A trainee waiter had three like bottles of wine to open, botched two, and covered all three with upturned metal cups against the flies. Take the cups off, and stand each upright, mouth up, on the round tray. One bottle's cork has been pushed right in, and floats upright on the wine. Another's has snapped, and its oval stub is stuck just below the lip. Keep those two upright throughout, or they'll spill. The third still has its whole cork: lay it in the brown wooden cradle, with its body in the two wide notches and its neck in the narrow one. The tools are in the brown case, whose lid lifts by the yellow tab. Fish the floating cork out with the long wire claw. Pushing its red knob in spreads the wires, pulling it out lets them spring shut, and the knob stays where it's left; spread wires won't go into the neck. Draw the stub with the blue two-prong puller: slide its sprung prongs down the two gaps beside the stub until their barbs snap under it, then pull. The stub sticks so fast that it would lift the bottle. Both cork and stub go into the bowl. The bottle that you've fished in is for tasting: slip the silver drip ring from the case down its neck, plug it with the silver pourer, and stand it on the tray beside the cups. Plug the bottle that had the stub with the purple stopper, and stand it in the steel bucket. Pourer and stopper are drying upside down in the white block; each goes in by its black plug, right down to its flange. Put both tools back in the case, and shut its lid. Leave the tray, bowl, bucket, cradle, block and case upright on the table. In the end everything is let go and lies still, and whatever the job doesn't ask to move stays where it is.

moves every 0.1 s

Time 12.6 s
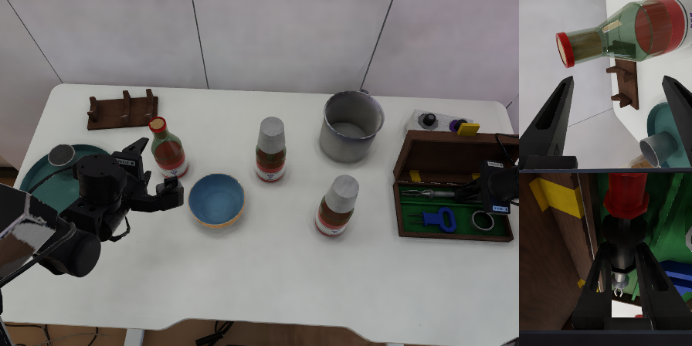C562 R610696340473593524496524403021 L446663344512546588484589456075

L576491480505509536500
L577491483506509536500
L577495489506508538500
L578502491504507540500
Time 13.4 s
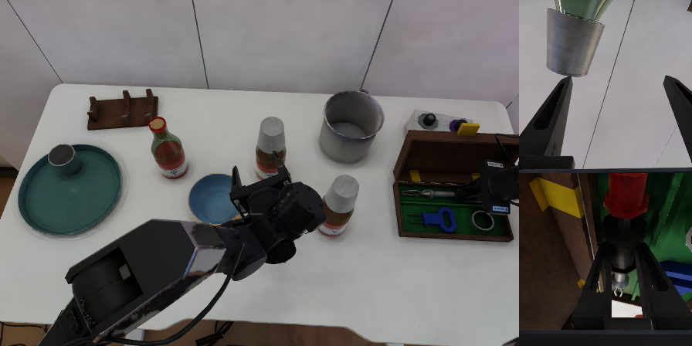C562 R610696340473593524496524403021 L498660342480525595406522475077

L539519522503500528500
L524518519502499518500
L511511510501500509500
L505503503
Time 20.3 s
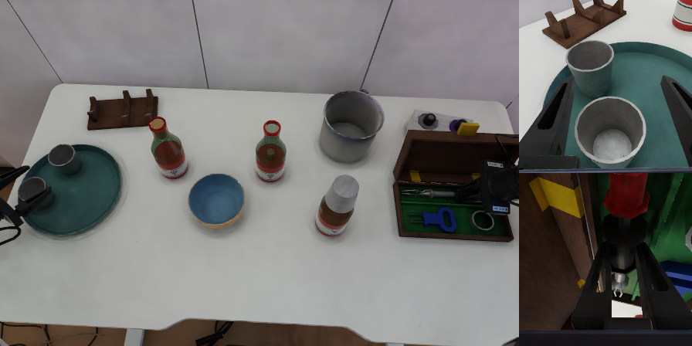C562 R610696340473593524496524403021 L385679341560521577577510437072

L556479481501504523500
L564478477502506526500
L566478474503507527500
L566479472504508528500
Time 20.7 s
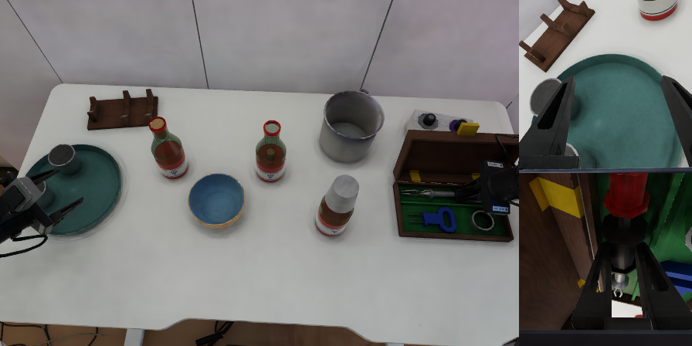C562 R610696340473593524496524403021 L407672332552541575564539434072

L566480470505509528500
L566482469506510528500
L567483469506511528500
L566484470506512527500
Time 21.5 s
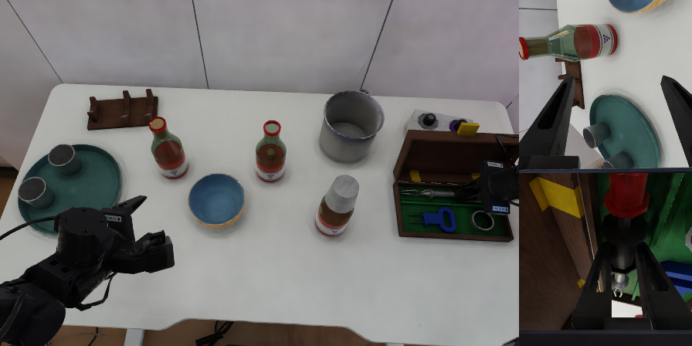C562 R610696340473593524496524403021 L450662312525561576498578438072

L567489476509514528500
L571492476509515530505
L573495477510515531505
L574499480511515532500
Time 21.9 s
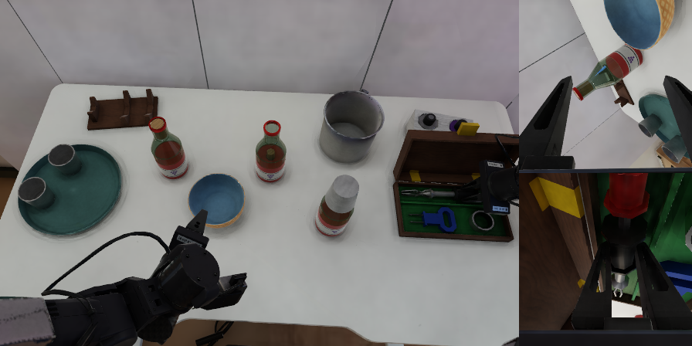C562 R610696340473593524496524403021 L474658305511556582455577454076

L574501484511514533500
L574504490512512533500
L573506494513511533500
L570510500513509532500
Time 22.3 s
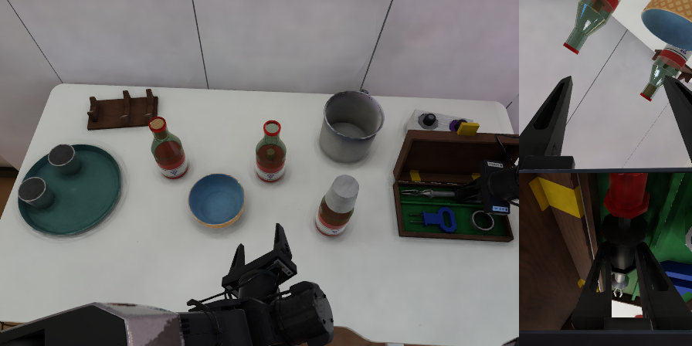C562 R610696340473593524496524403021 L501657302500543590418552476076

L568512505513507531500
L566514514514505530500
L564516520514505528500
L554518523512503523500
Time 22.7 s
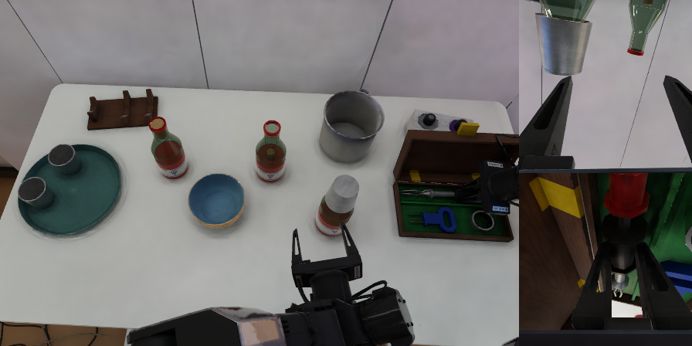C562 R610696340473593524496524403021 L526661308493522597401514490076

L545517525511501517500
L530513520508500510500
L517511515505499505500
L507506507503499503500
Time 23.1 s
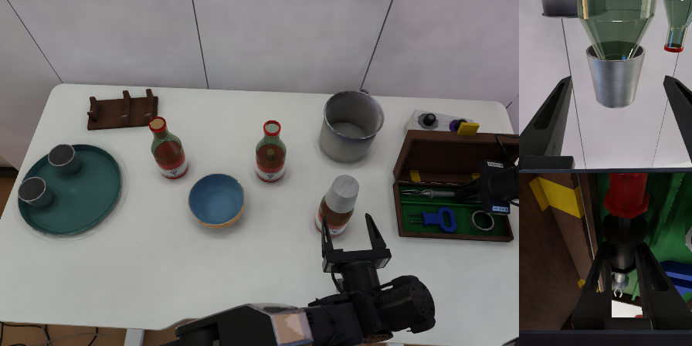C562 R610696340473593524496524403021 L537666315492511599400499492076

L502501502
hold
hold
hold
L497500513
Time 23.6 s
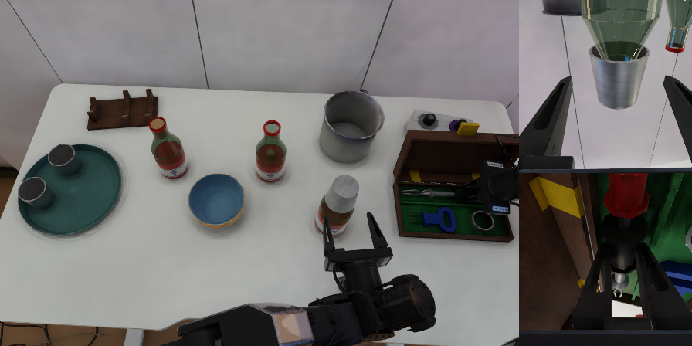C562 R610696340473593524496524403021 L538666316492510599400500492076

L494499526
L492501532
L492502530
L497502516
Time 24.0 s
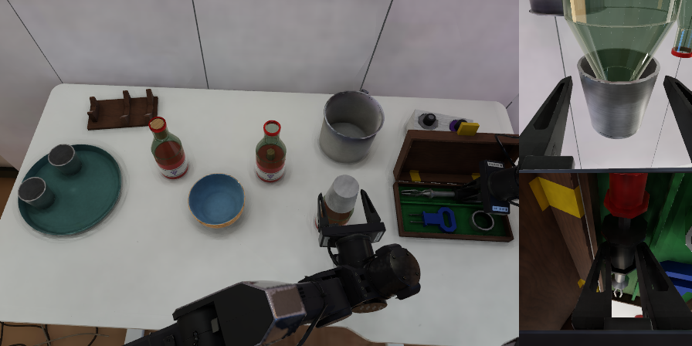C562 R610696340473593524496524403021 L536664327491510599400500491076

L499503505
L501502500499501500460
L502501500499501500460
L501501500500500501460
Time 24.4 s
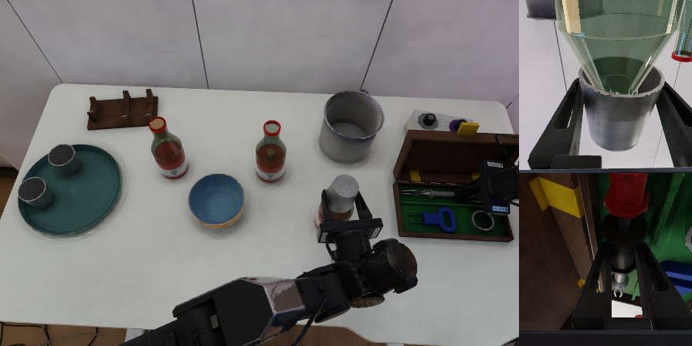C562 R610696340473593524496524403021 L535665328491511599400499491055

L501500499500500500460
L502501499500501499460
L502500499500501500460
hold
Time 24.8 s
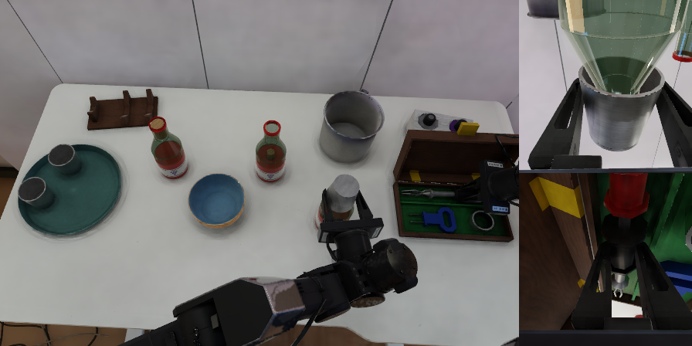C562 R610696340473593524496524403021 L536665328491511599400500491055

hold
hold
L500485500
L500469500
L499457500501499498490
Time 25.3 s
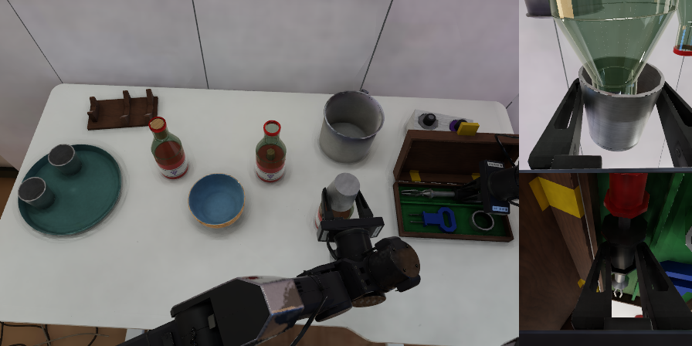C562 R610696340473593524496524403021 L535661328491511599400496491055

L499448501501499496490
L489460503501497492490
L479474505502495487490
L459487510503491481490
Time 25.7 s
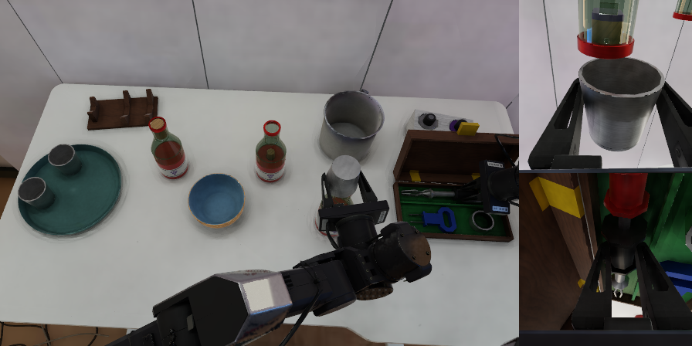C562 R610696340473593524496524403021 L531648328488511599402512487055

L443494515503487475490
L432497516505484471490
L429497514507482470490
L428502511508482469490
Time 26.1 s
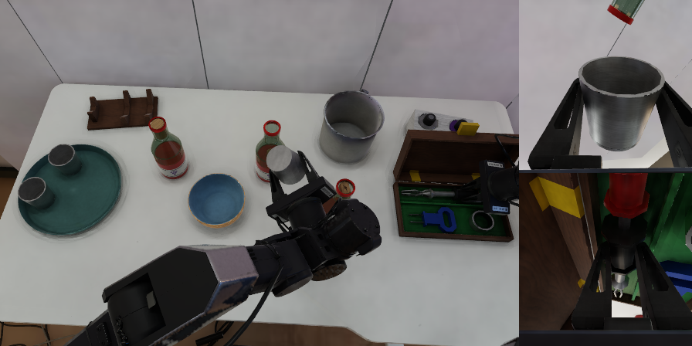C562 R610696340473593524496524403021 L506648334472512595422556470055

L429505510509482470490
L428508509512482470490
L428510508513481470490
L428512505515481470490
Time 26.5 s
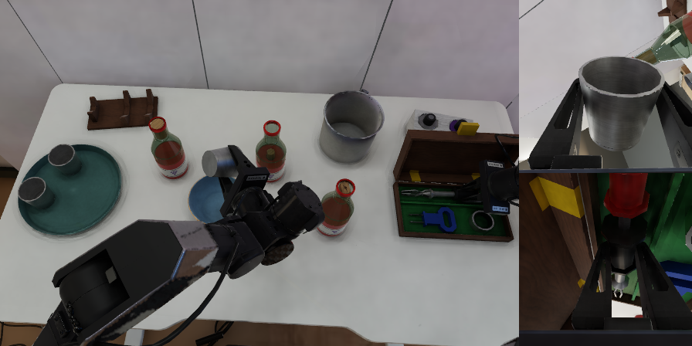C562 R610696340473593524496524403021 L479652337455514588466589469055

L429512504517480471490
L429515502520480470490
L429517501521479471490
L429518498523479471490
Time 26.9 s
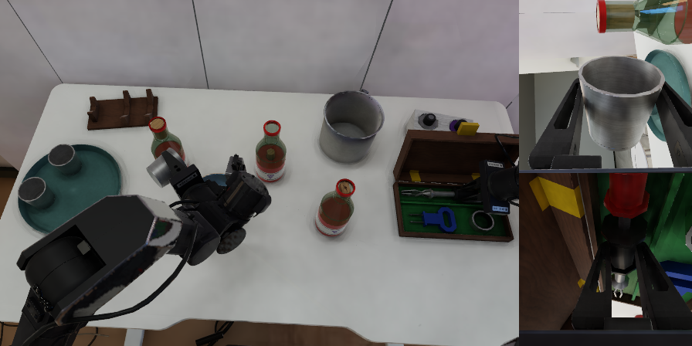C562 R610696340473593524496524403021 L452659338438514577517598496055

L430518497524478472490
L430520495528477473490
L431520493529477475490
L431523491532477476490
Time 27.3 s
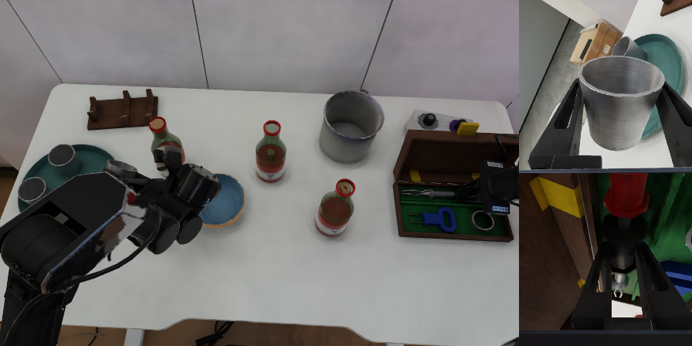C562 R610696340473593524496524403021 L426665337422514561550574546055

L431524489533476477490
L434524486535476479490
L437523485536476481490
L448521486530480486490
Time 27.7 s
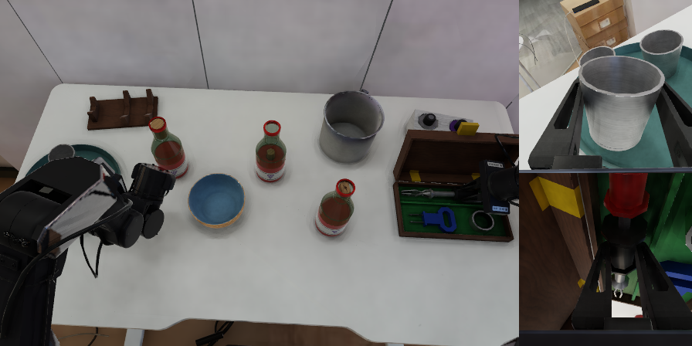C562 R610696340473593524496524403021 L401674333410514541544521587055

L459518488523484491490
L475524492515490495490
L486531495507495498490
L494529496
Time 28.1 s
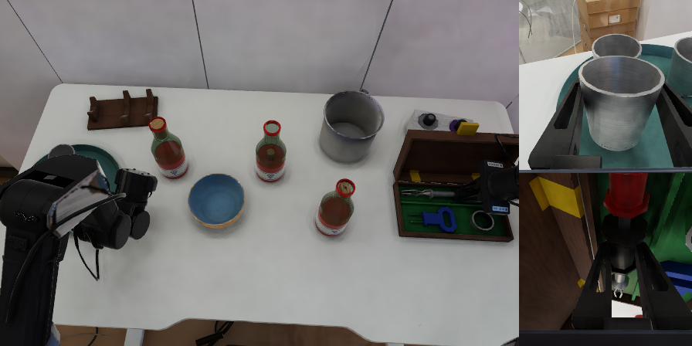C562 R610696340473593524496524403021 L393685330407514533533501594055

L496522497
L498512498
L498504499
L499501499500499500519
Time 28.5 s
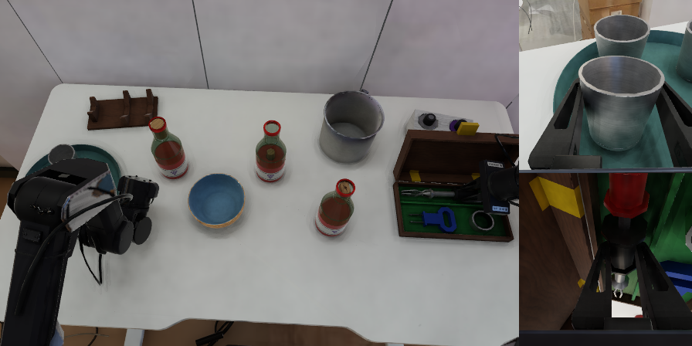C562 R610696340473593524496524403021 L392688330407514533533501594056

L499501499500499500519
L499500500500500500515
hold
hold
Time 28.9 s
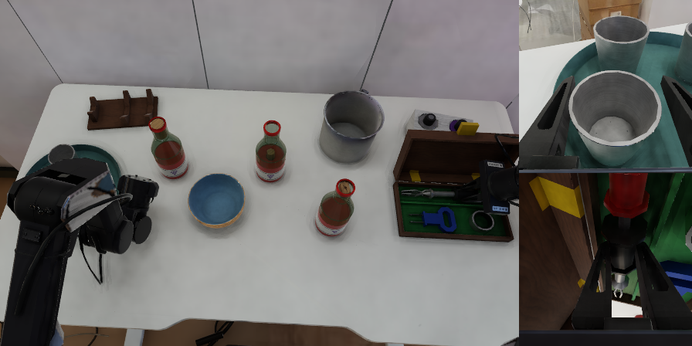C562 R610696340473593524496524403021 L392688330407514533533499594072

L499501498
hold
hold
hold
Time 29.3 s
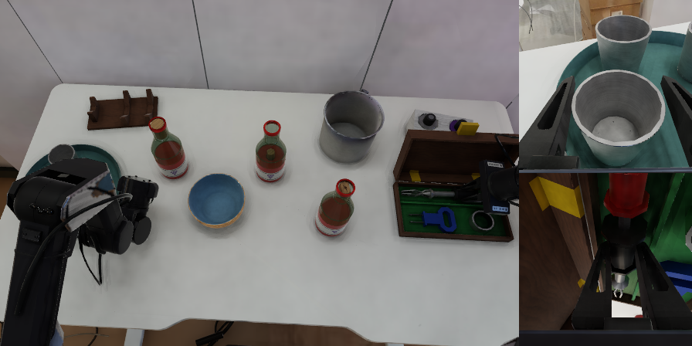C562 R610696340473593524496524403021 L392688330406514533533500594072

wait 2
R500485497 L502485501500501499500
R499471494 L505470502499502498500
R495455496506493498490 L518464506499508493500
R493444502513486496490 L530468510498514488500
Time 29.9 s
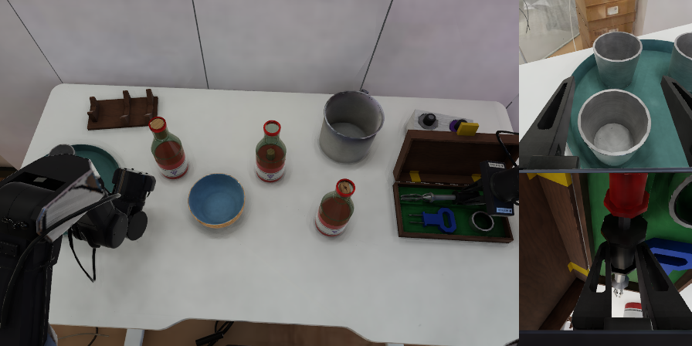C562 R607689336471593521503523403021 L395680331410522538539502592072

R480436509523475494490 L549467514496524485500
R469434510528467492490 L560464515494531483500
R462433512530464491490 L567462514497534484494
R460433513531465492490 L566461514499535487494
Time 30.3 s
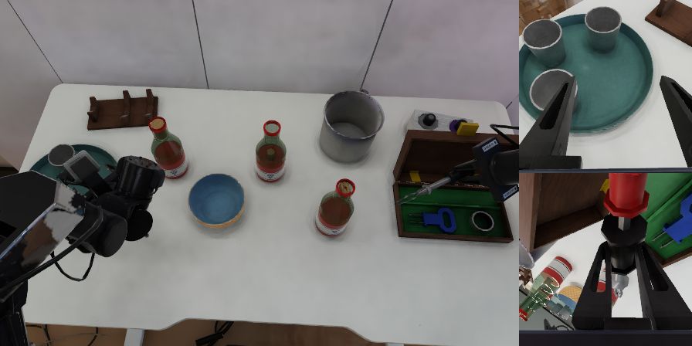C562 R594668340465586537548550428021 L418668337440544567574497568069

R458436514530467492490 L567463513500536490490
R457438514530468492490 L566464513502535492493
R454439515530469492490 L567464513505536494489
R453439516530470492490 L567464513507536495492
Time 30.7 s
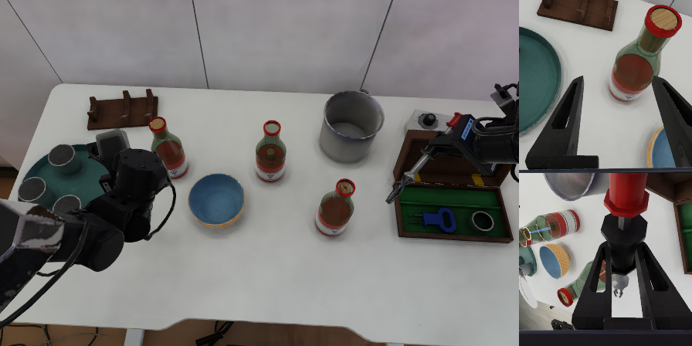C562 R573648345452574547578560486021 L448655342492547588598488515054

R450439516530471493490 L567463513509535496490
R448441516530473494490 L567463513510535497493
R446445516531474495490 L567464513512535498495
R444447515531474495490 L566464513514534499500
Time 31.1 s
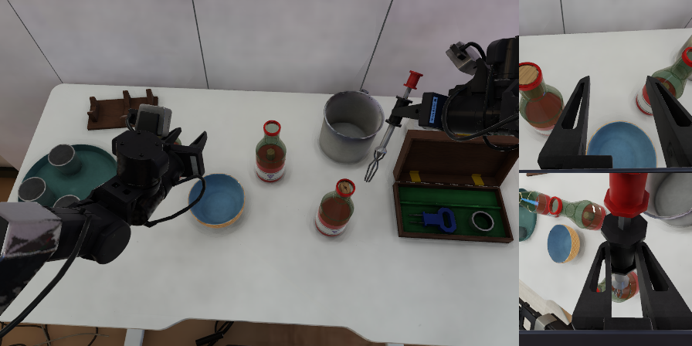C562 R554634350440562551580552531021 L471642346533535588594486470047

R442452513530476495490 L565466513516533500500
R440455513529477496490 L564468513517532501500
R437463511528477497490 L550475510514524500500
R436468511529478498490 L537481508511517500500
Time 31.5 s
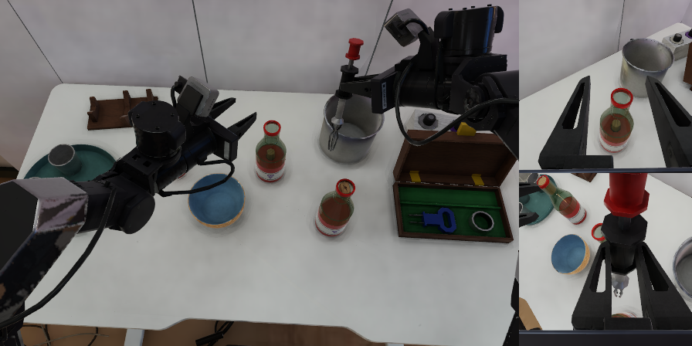C562 R529623356427548548565528571021 L493631350566519573575497434047

R436476507527480499490 L520490504506509500500
R436482505526482499490 L508496502502503499500
R451487502520487500490 L503499499
R465490500515492501490 L503499499
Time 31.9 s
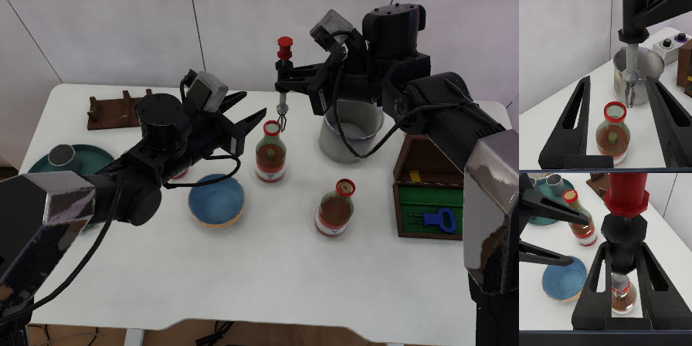C562 R505623357417538541547506588021 L496629351569517570571499430047

R486488500509497501490 L503499500
R499484500506499501490 L503499500
R505483501505500501490 L502499499
R506484502504501501490
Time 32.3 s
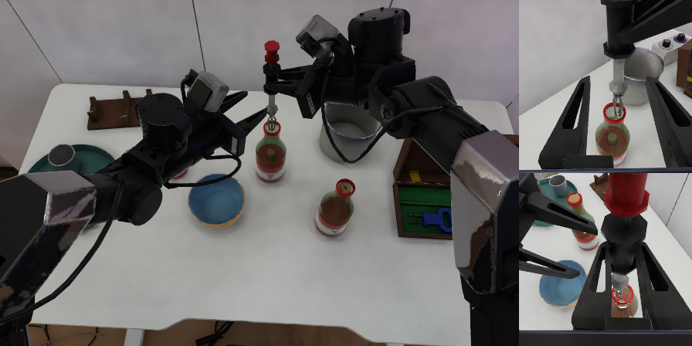C562 R502623357416537540544503590021 L496629351569516570571499430047

R506483502504501501490
R506482502505501502490
R504485501504501501490
R502490500
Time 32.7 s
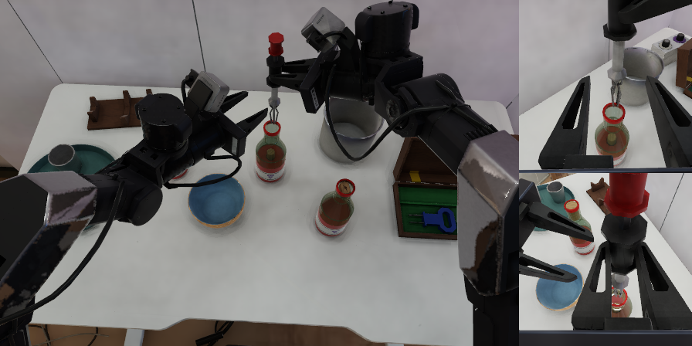C562 R503620358416535542545500589021 L496629351570516570571499430047

R501497499
hold
hold
hold
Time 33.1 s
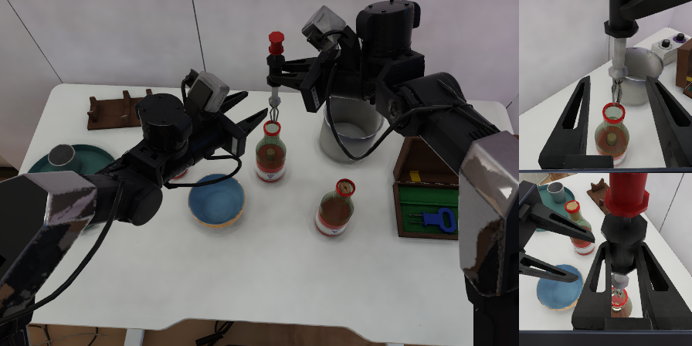C562 R503619357416535542545500589021 L496629351570516570571499430047

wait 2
R499504500501500501490
R498508499
R498518499
R498525499
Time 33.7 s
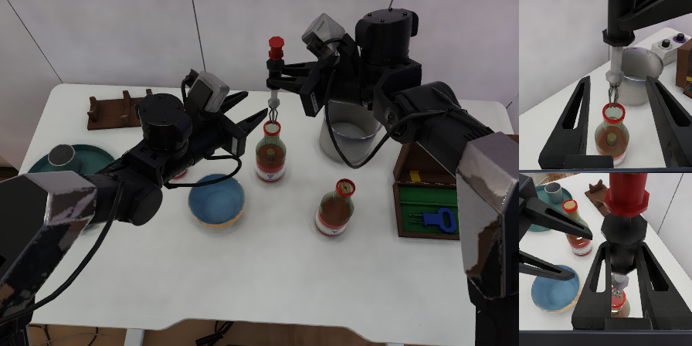C562 R503622358416533543545498589021 L496629351570516570571499430047

R499530499
R500532499
R500530499
R499529499
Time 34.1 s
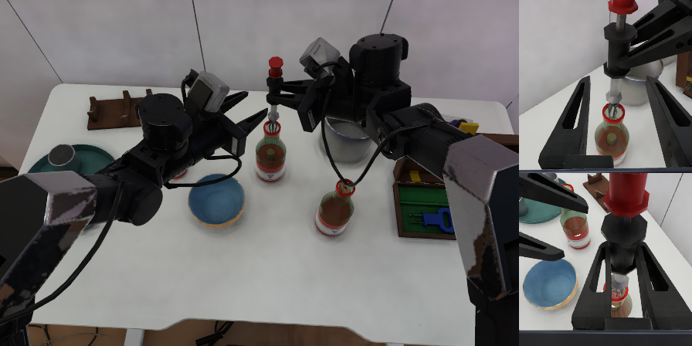C562 R503632358416532543545498589021 L496629351570516570571499430047

R499519499
R499510499
R499505500
hold
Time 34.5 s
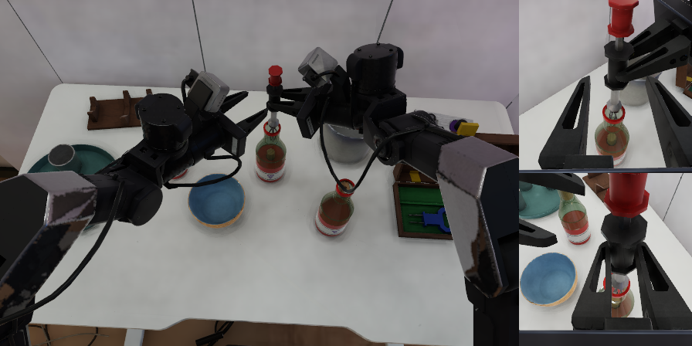C562 R503636357416533543545499589021 L496629351570516570571499430047

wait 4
R498502498
R497503497499499501490
R497503497
R499501499
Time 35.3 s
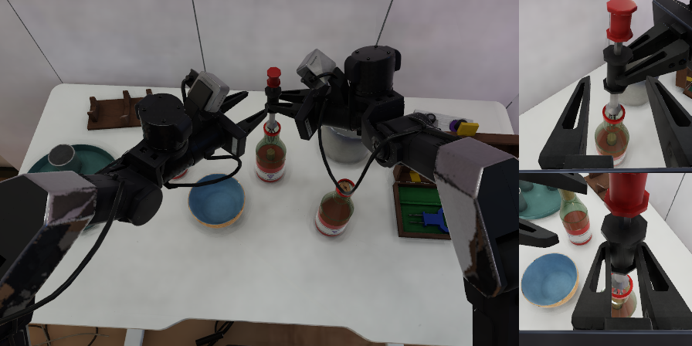C562 R503636357416533543545499589021 L496629351570516570571499430047

hold
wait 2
R500501498
R500501498
R500508499
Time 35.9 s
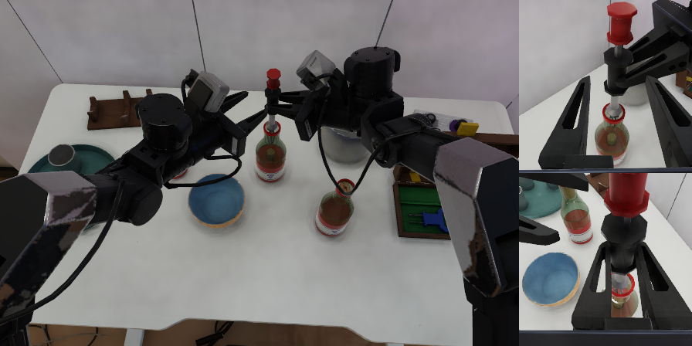C562 R503637357416533542545500589021 L496629351570516570571499430047

R500513500
R500519499
R500521499
R500515499
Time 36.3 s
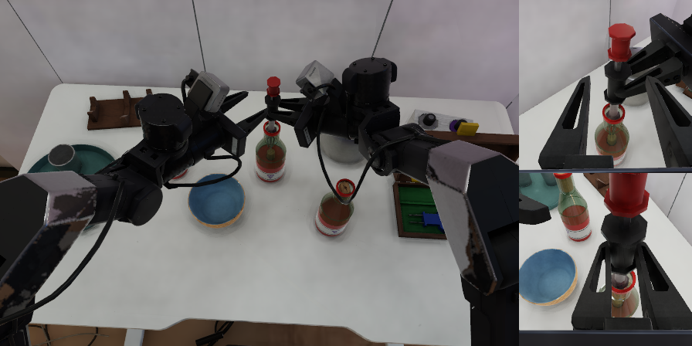C562 R503642357416533542545499589021 L496629351570516570571499430047

R499507499
R499502500
hold
hold
L511501509
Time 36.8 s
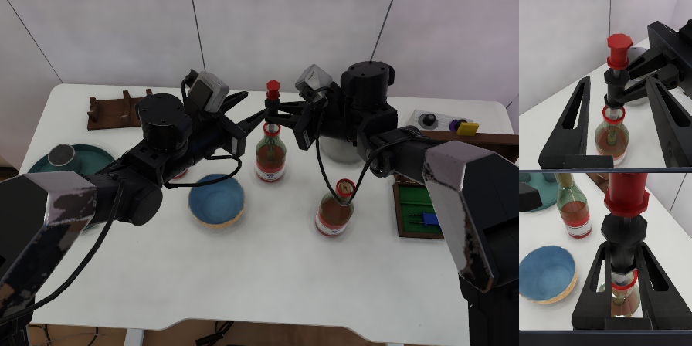C562 R503644357416533542545500589021 L497629351570516570571499430047

L521501517
L524502519
L520503518
L511501511
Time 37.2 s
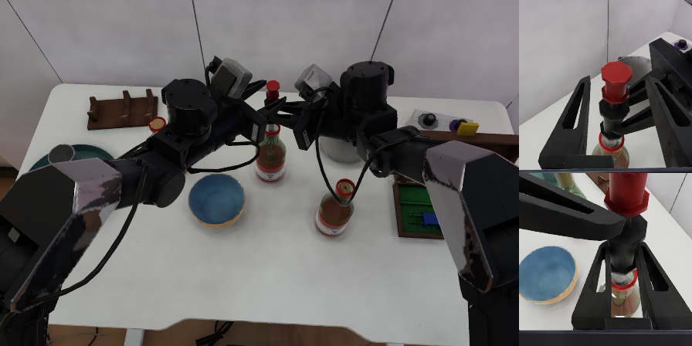C562 R503644357416533542545500589021 L505629357570516570570500429047

L504500505
L501500502500499500460
L501500502500499500460
L501501501500500500468
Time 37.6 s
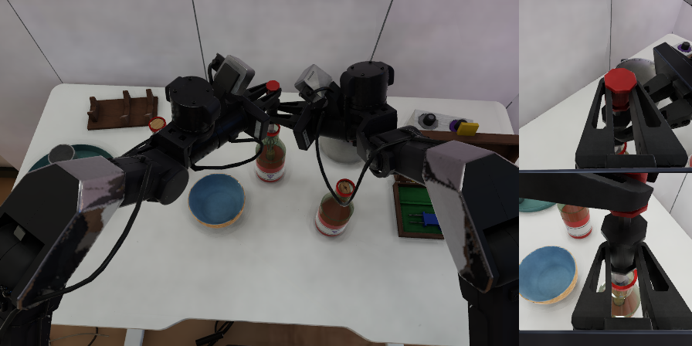C562 R503644357416533542545500589021 L505629358569516571572500430016

L502501501500500500484
L502501500500500500485
L501500500500500500485
hold
L501507500
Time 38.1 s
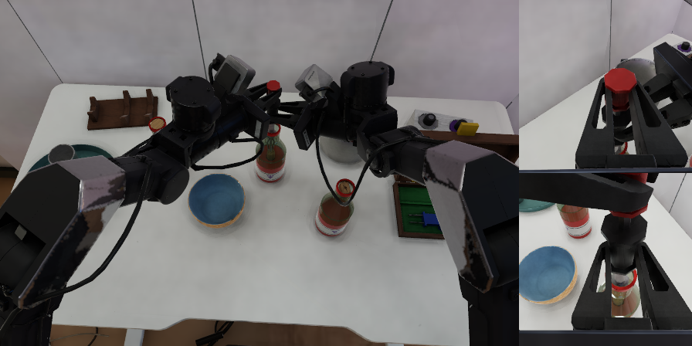C562 R503644357416533542545500589021 L505629359569516571571500430016

L501514500
L501520500
R499498498 L500524499
R499498498 L500518499
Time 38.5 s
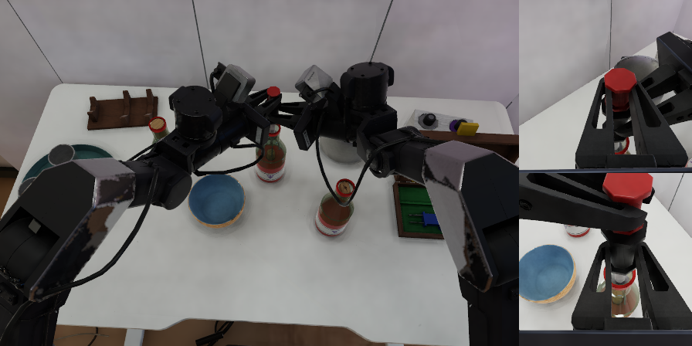C562 R503645357416534543546500589021 L505634359569514571572500430016

R499498498 L500511499
R499503498 L500511499
R499509499 L500517499
R499513499 L500522499
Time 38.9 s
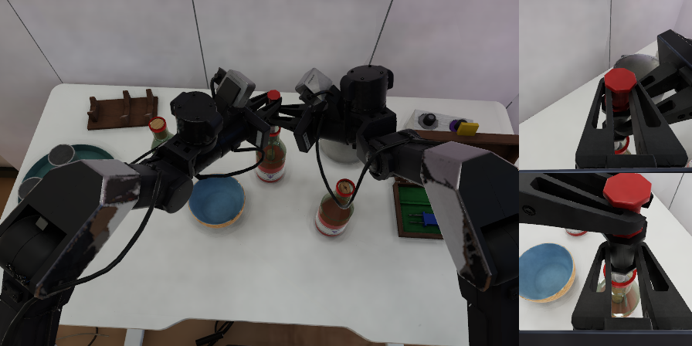C562 R503647357416534543546500589021 L505636359569513571571500430016

R498516499 L500524500
R499510499 L500518500
R499504498 L499512499
R498499498 L499498499
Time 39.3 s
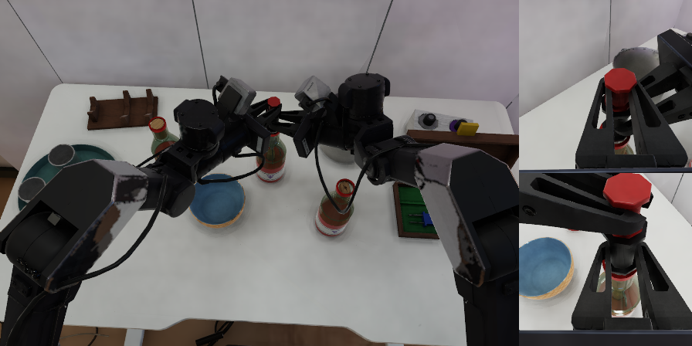C562 R503651357416534543546501589021 L506640359569514571571499430016

R498498499 L499489499
R499498499 L499482500
L499476500
L499480500
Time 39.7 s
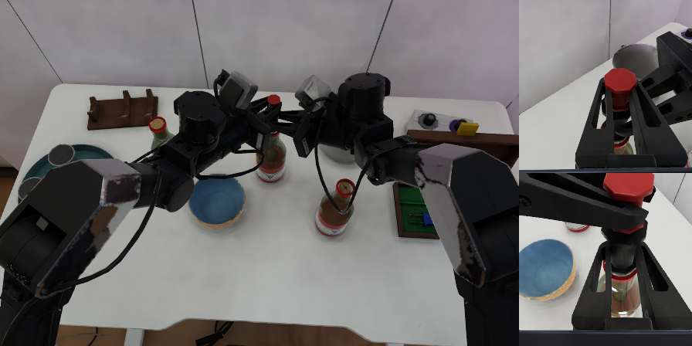C562 R503650357416533542545501589021 L505637358569518570571500430016

L499486500
R499489500 L500481500
R499476500 L500470500
R499465500 L499459500
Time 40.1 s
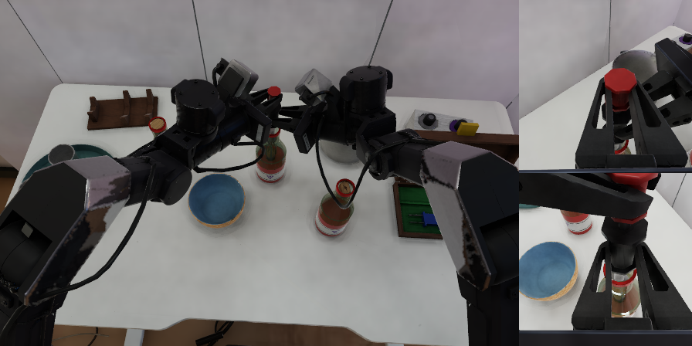C562 R503645357416534542545501589021 L505631359569519570572499430016

R499462500 L499457500
R499463501 L500459500
R499464501 L500460501
R499478500 L500473500
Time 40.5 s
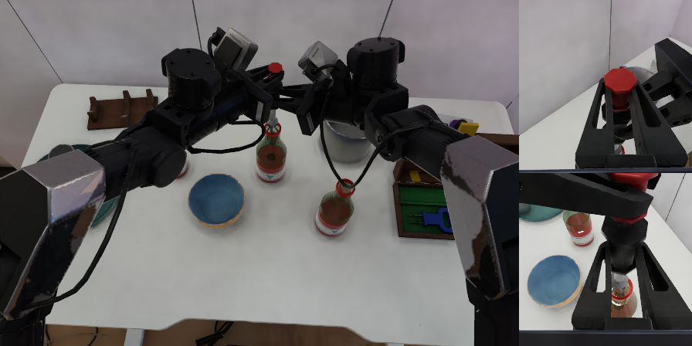C562 R503632357416534542545500589021 L505618359569518570572500430016

R499491500 L500486500
L499495500
R499503500 L500496500
R499503500 L500496500
R500503500 L500496500
L500496500
L500498500
L500498500
hold
L500499500500500500531
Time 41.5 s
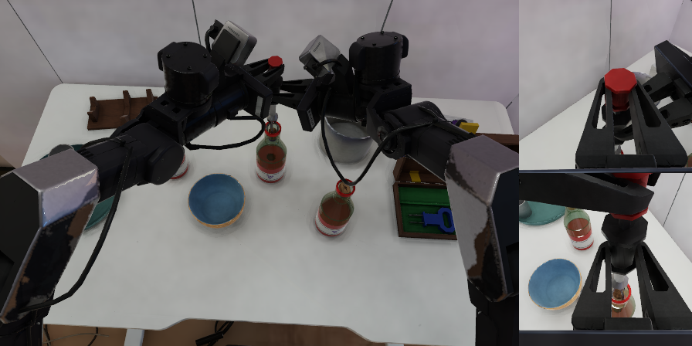C562 R503630357416533542545500589021 L505615358569517570571500430019

L500499500500500500531
L499500501500500500523
R505501504 L499504500499500501505
R505500504 L498504500
